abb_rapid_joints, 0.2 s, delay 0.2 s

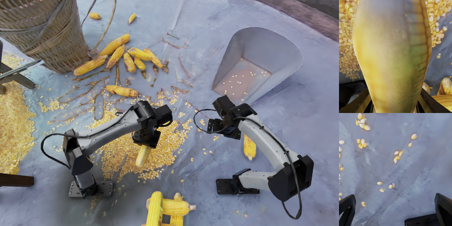R joints 24 76 65 -72 5 37, 221 -267 147, 14 -3 -99, -24 -97 0, 98. L joints -58 106 102 -92 4 -42, 157 76 172, -11 6 -99, -28 -96 -3, 49. Camera -114 -7 930, 50 -2 -87, -2 -100 1
T_ROB_R: MoveAbsJ [24.2,75.8,65.1,-72.4,5.1,37.5], vmax, fine, tool0;
T_ROB_R: g_MoveTo 97.8;
T_ROB_L: MoveAbsJ [-57.8,106.1,102.0,-92.1,3.6,-41.8], vmax, fine, tool0;
T_ROB_L: g_MoveTo 48.6;

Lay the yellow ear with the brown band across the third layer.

T_ROB_R: MoveAbsJ [10.6,72.3,60.0,-68.2,5.1,22.4], vmax, fine, tool0;
T_ROB_R: g_MoveTo 97.7;
T_ROB_L: MoveAbsJ [-69.8,105.6,107.5,-92.8,5.1,-57.9], vmax, fine, tool0;
T_ROB_L: g_MoveTo 6.7;
